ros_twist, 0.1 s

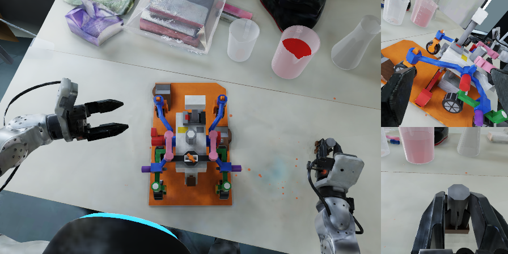R 330 -320 79, 98 -6 -19, -6 -100 5, 20. L 297 136 155, 41 -90 -15, -78 -43 46, 73. Camera 83 -44 682, 37 6 -93, 16 -99 0

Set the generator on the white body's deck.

right_twist: {linear: {x: -0.084, y: 0.205, z: 0.117}, angular: {x: -0.53, y: -0.68, z: 0.95}}
right_gripper: {position: 0.007}
left_twist: {linear: {x: 0.000, y: 0.000, z: 0.000}, angular: {x: 0.00, y: 0.00, z: 0.00}}
left_gripper: {position: 0.074}
